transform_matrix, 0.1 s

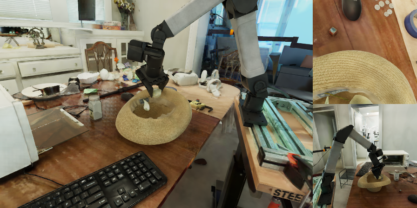R 374 23 134, 28 -54 -79, -59 -75 30, 46. Camera 169 671 389, 27 -87 -41, -95 -32 5
matrix: 0.754 -0.594 0.281 0.374 -0.386 -0.746 -0.542 0.023 0.531 0.300 -0.792 0.134; gripper: 0.046

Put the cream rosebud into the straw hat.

matrix: 0.783 -0.538 0.313 0.362 -0.301 -0.767 -0.566 0.034 0.545 0.349 -0.763 0.108; gripper: 0.041
